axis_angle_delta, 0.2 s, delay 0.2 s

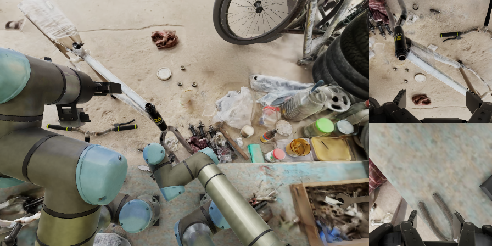R 187 68 248, -6 -5 -100, -74 67 1, 58. L 370 225 692, 49 -3 -87, 1 100 -3, 88. Camera 77 1 1135, 38 -4 -93, -4 -100 3

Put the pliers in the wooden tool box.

right position: 2.4 9.6 -4.9; rotation: 0.12 -0.09 0.99 27.5; gripper: 5.8
left position: 0.0 0.0 0.0
